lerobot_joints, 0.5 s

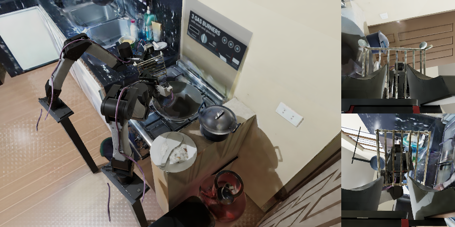R joints 30 104 36 74 1 81, 396 -44 197, 87 48 12, 17 -8 -98, 55. L joints -21 130 78 61 41 -89, 479 -22 196, 46 -88 12, -17 5 98, 45. Camera -155 -727 926, 47 44 -77, 69 -73 0
{"right_j1.pos": 30.1, "right_j2.pos": 103.8, "right_j3.pos": 36.4, "right_j4.pos": 74.1, "right_j5.pos": 1.1, "right_j6.pos": 81.5, "right_grip.pos": 63, "left_j1.pos": -20.9, "left_j2.pos": 130.5, "left_j3.pos": 78.4, "left_j4.pos": 61.2, "left_j5.pos": 41.3, "left_j6.pos": -88.9, "left_grip.pos": 52}

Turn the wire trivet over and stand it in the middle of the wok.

{"right_j1.pos": 30.1, "right_j2.pos": 104.0, "right_j3.pos": 36.3, "right_j4.pos": 74.1, "right_j5.pos": 1.1, "right_j6.pos": 81.5, "right_grip.pos": 62, "left_j1.pos": -20.4, "left_j2.pos": 129.0, "left_j3.pos": 77.3, "left_j4.pos": 62.1, "left_j5.pos": 40.1, "left_j6.pos": -89.8, "left_grip.pos": 0}
